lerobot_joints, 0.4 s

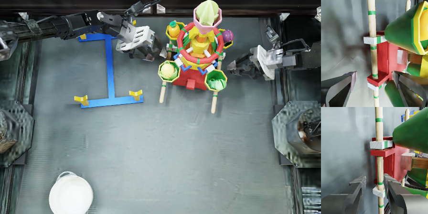R joints -78 1 65 92 49 -55, 199 -248 54, 11 80 -59, 14 57 81, 27. L joints 40 26 12 -68 38 13, 236 -13 69, -14 -74 -65, -15 -64 76, 56. Camera -151 -21 908, 26 0 -97, 0 -100 0
{"right_j1.pos": -77.8, "right_j2.pos": 0.6, "right_j3.pos": 64.9, "right_j4.pos": 91.8, "right_j5.pos": 49.5, "right_j6.pos": -55.3, "right_grip.pos": 43, "left_j1.pos": 40.4, "left_j2.pos": 25.9, "left_j3.pos": 11.8, "left_j4.pos": -68.1, "left_j5.pos": 37.7, "left_j6.pos": 13.1, "left_grip.pos": 91}

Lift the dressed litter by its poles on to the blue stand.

{"right_j1.pos": -77.8, "right_j2.pos": 0.6, "right_j3.pos": 64.9, "right_j4.pos": 91.8, "right_j5.pos": 49.5, "right_j6.pos": -55.2, "right_grip.pos": 44, "left_j1.pos": 40.9, "left_j2.pos": 26.6, "left_j3.pos": 11.6, "left_j4.pos": -70.4, "left_j5.pos": 37.9, "left_j6.pos": 12.8, "left_grip.pos": 93}
